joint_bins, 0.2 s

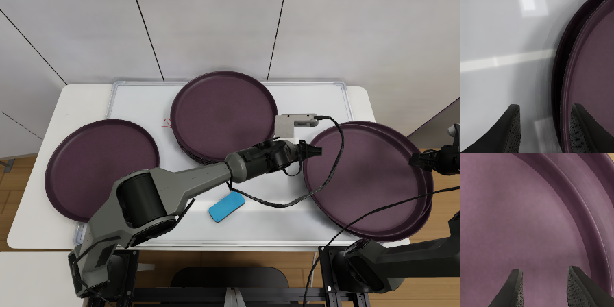R joints -55 96 -62 28 55 -63, 255 -527 135, 38 13 -91, -10 -98 -18, 27. L joints -63 126 -101 21 35 -70, 301 -187 133, 43 -44 -79, -21 -90 39, 29. Camera -1 -2 761, 42 -1 -91, -2 -100 0

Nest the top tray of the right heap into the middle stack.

113 139 121 128 130 114 69 121 142 113 134 129 119 75
